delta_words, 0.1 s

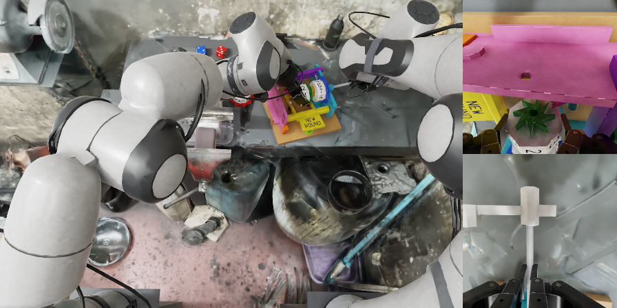R 384 838 602, -3 98 20, 26 20 -94, 8. L 219 848 561, 55 84 1, -24 15 96, 63. Camera 922, 1 92 39, 100 -1 0

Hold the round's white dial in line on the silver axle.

R right 0 close 8 L left 2 up 4 near 1 tipaway 0 close 40
